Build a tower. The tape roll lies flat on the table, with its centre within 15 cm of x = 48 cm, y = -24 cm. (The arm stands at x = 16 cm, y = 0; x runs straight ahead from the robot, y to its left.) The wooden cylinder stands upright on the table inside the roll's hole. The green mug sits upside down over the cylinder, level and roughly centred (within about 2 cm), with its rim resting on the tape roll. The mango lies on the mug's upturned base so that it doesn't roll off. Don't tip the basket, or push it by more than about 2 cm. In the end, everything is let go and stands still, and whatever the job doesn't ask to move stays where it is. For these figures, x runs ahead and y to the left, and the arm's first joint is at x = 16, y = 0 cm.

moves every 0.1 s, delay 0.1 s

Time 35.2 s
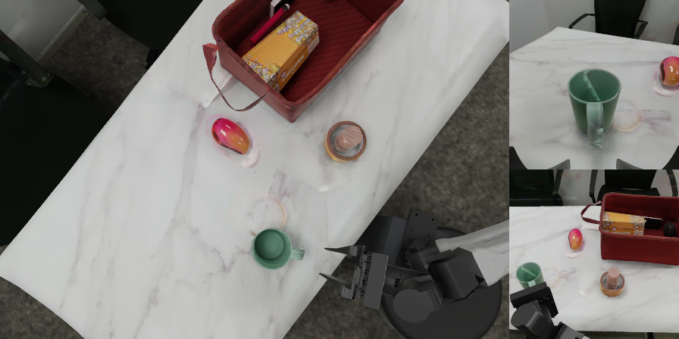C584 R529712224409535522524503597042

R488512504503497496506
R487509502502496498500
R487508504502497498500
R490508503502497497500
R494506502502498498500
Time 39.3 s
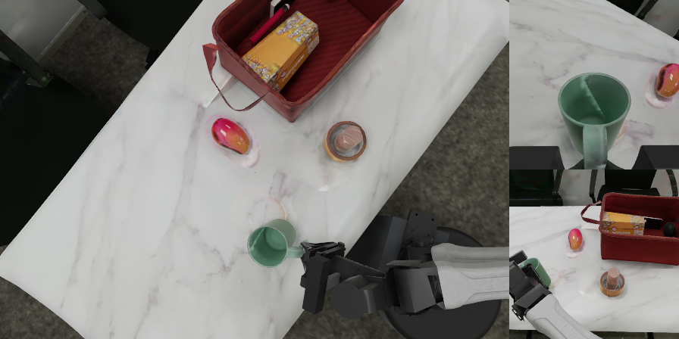C584 R521707232431567528511471595019

R495479518512495486490
R495480518511494486490
R495482518510493485490
R495484518509492484490
R495486518508491484490
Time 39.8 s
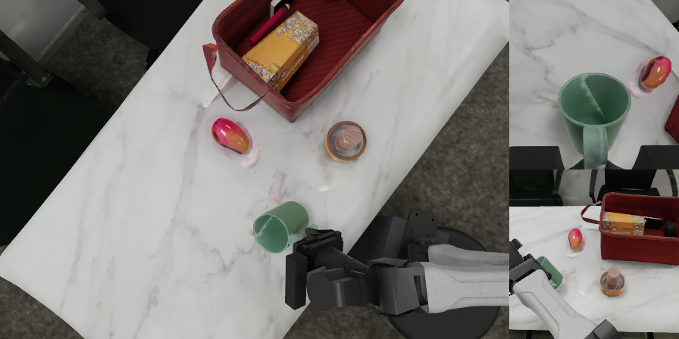C584 R524704239448579533496459591019

R495487518507491484490
R495488518506490483490
R495488518506490483490
R494490519504489483490
R494491520503489483490
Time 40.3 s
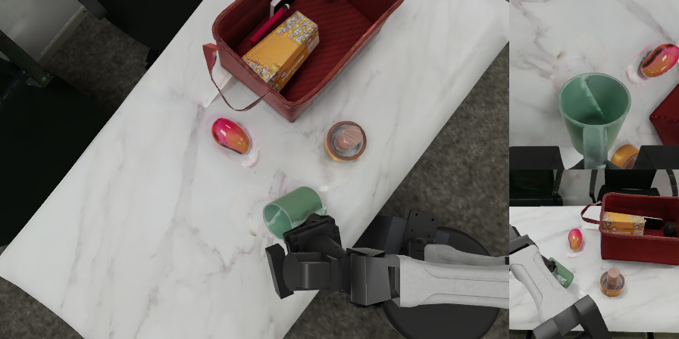C584 R527702247473590534472459587019

R495493521502489482490
R495494520502488482490
R494496521500488482490
R493497521499488482490
R493499522498488482490
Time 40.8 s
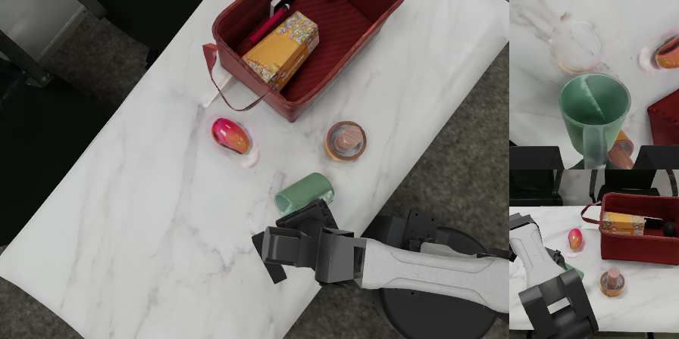C584 R529701255498595530452473583019

R493501521497488482490
R492503521496488483490
R491504521495488483490
R490507519495489486490
R490509515496491490490
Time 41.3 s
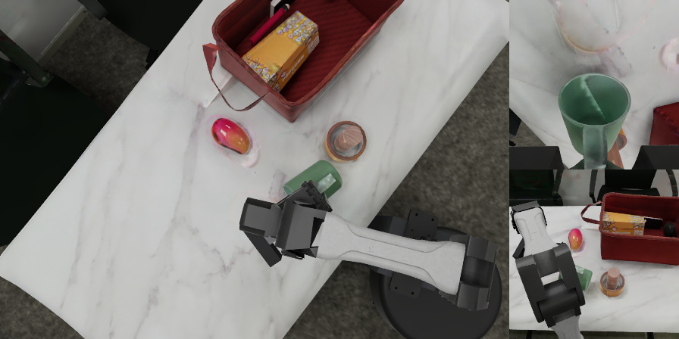C584 R529703262518595524438492578019

R491509511497493493490
R492508507498495496490
R493507505499497499490
R493508504
R494509504500498500490
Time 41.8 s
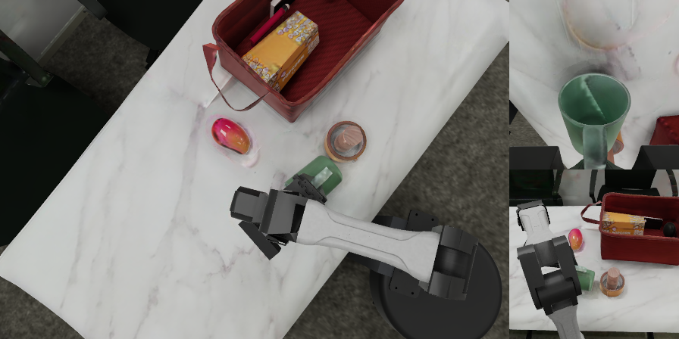C584 R528706264524595522434499575019

R495512503
R497511502
R499510502
R500509501
R500509501
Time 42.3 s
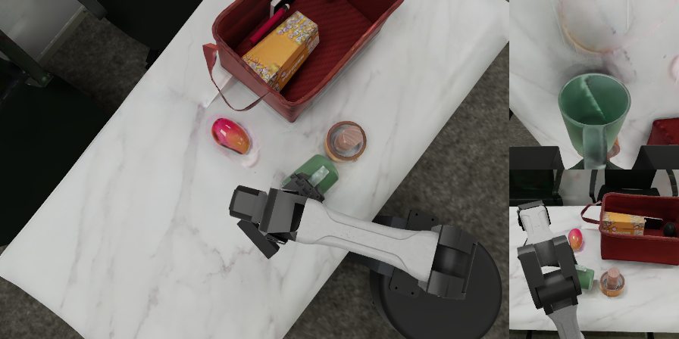C584 R527707265522595522433498574019

R500508501
R500508501
R500507501
R500504501
R500503501
R500503501
R500503501
R500503501
R500503500
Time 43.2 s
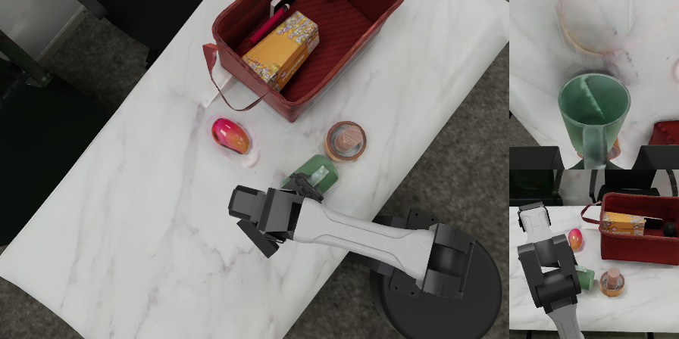C584 R527708265523595522433499574019

R500502500
R500502500
R500502500
R500502500500500499517
R500502500499500499517
R500502499499500499516
hold
R500496499
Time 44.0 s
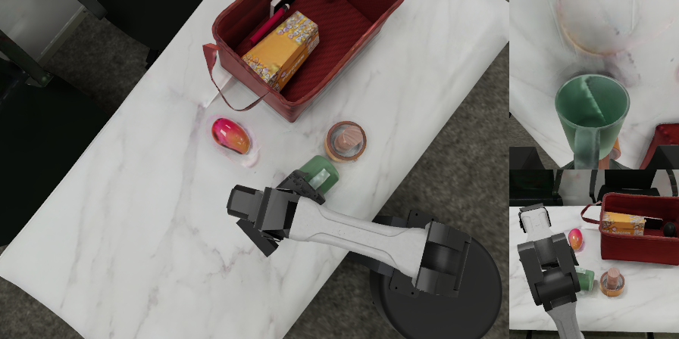C584 R527710265525594522433501574035

R500496499
R500496499
R499497500497500506500
R499497500493500510500
R500496499488500515500
R500493498485499518500
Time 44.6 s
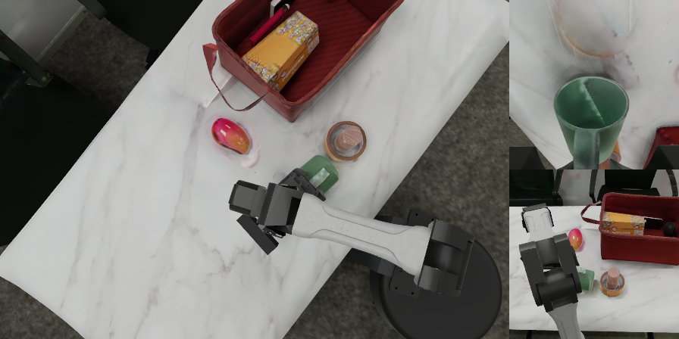C584 R527710266519597517434500575035

R498493496483498520500
R497495494482497521500
R497497492481497521500
R497497492481496521500
R496496492481496522500
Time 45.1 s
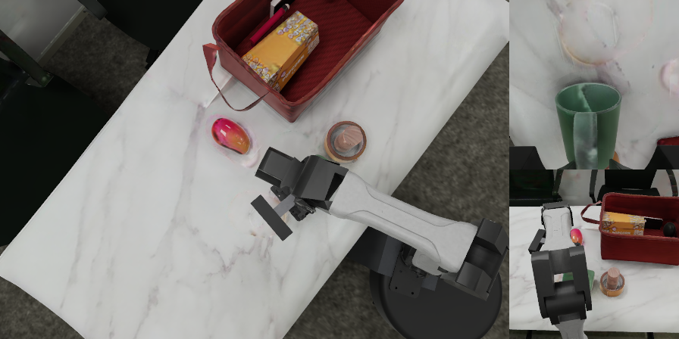C584 R528710268492599494436500577035

R494495491481496523500
R494495491481496523500
R493494491481496524500
R493493491482496524500
R492492491483496524500
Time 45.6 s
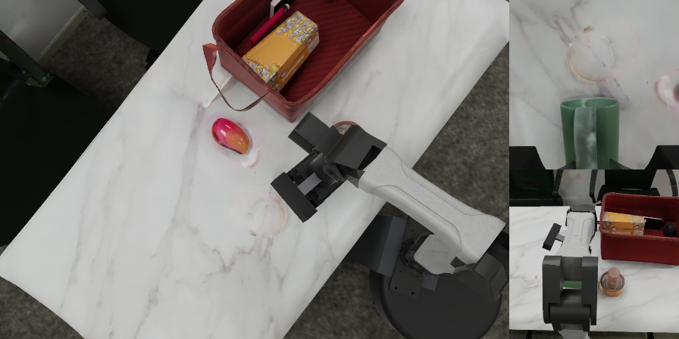C584 R529711268468590470437503577035

R491491492485495523500
R491491492487496521500
R493492492491496515500
R494495492495497509500
R496497493497497505500
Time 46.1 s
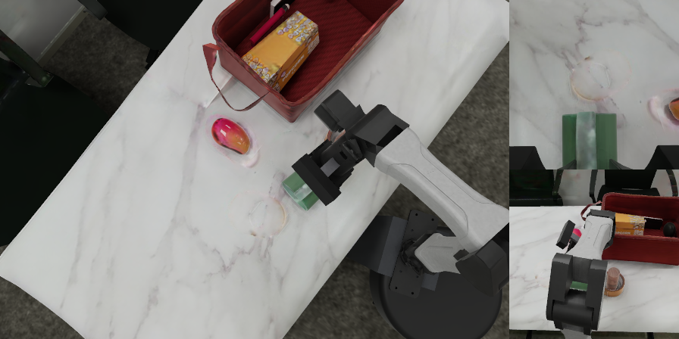C584 R527709267452578459435500576035

R498498495498499502500
R499499496
R500499496
R500499497
R500499497
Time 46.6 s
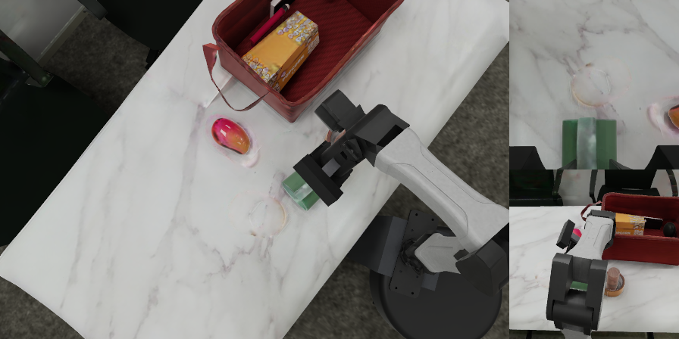C584 R527708266451576458434500575035

R500499498
hold
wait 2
R501499500500500500465
R501499500500500500465
R500499500501500501481
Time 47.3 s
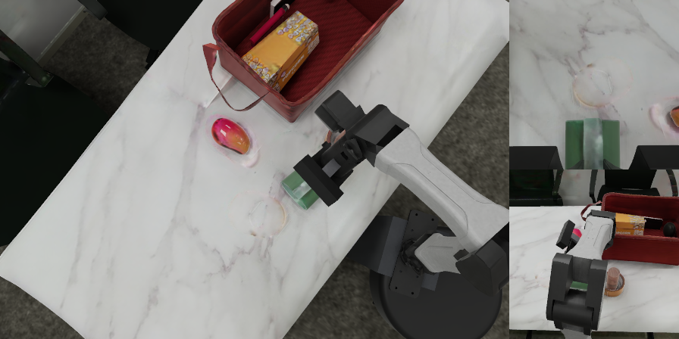C584 R527708266452576457434500575018

R499499500501500501482
R500499501501500501482
R499499501501500500482
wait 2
R499487501
R499474499502499500490
R499464498509498496490
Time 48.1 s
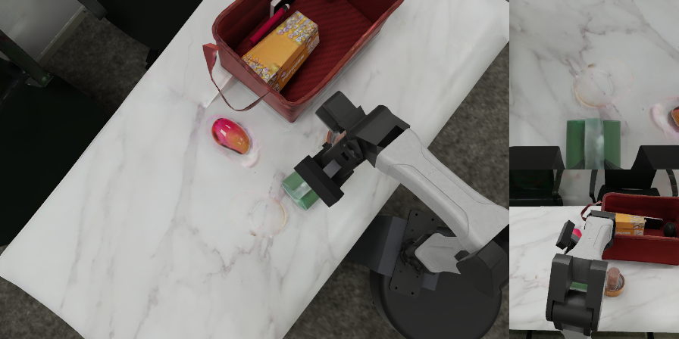C584 R528707264453576455434504575018

R497459500517496494490
R500464499521495490490
R505471499523497486490
R508477503524498484490
R509477505525499484490
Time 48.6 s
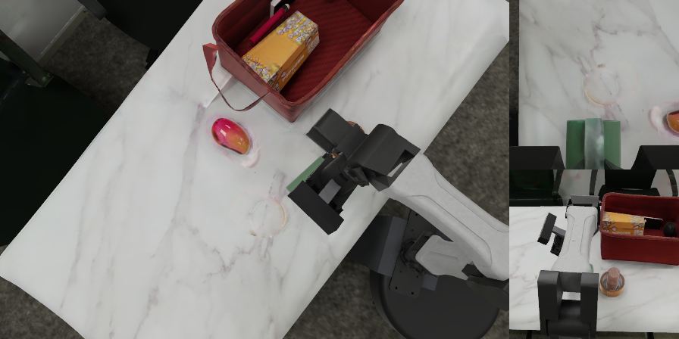C584 R528695260467589469427497568018

R510475510526499485490
R510473512526499486490
R504471518528499489490
R498471523530499492490
R497472527531500492490
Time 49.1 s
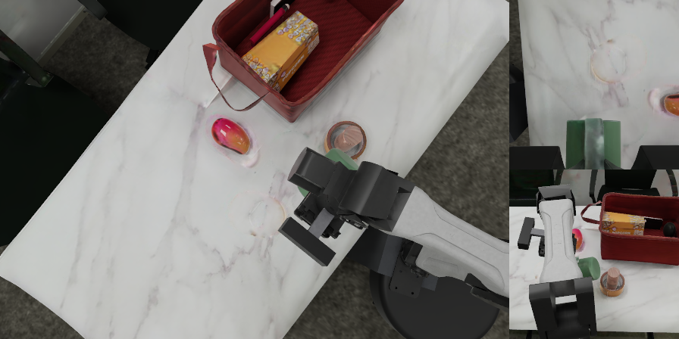C584 R530687260484598494421490561018

R499475528530500491490
R504479529530500489490
R509484529529500487490
R515491528527500483490
R521497526525500480490
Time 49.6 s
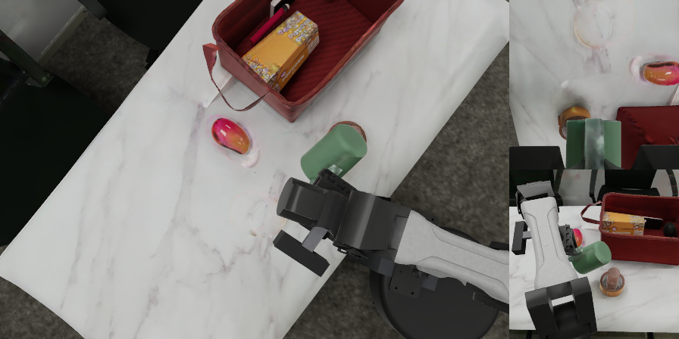C584 R531681267494596527418480553018

R525504522523499477490
R526505518522498476490
R524505516522497477490
R522504515522496478490
R516505515523496481490
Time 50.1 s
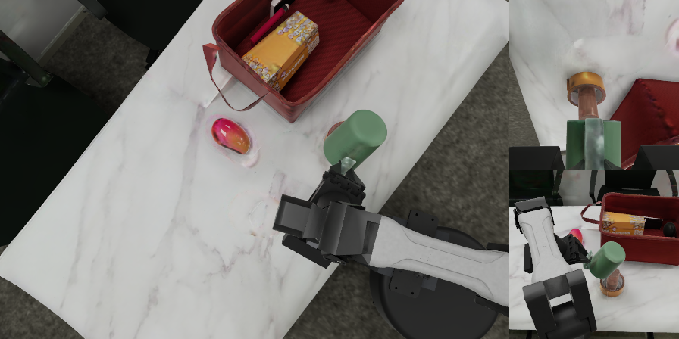C584 R542688272522584549411496546018

R509504515523496485490
R505500513520496489490
R502499510517497491490
R500500508514498493490
R499502507511498494490
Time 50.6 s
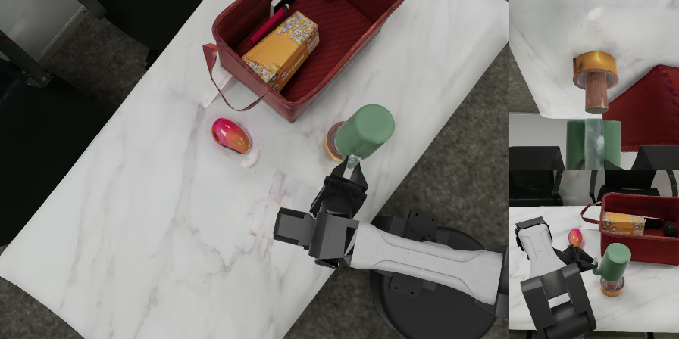C584 R544690274528572563410498543018

R498504506510498494490
R498505505509498493490
R497506505509498493490
R497505504507498494490
R497502504506498494490
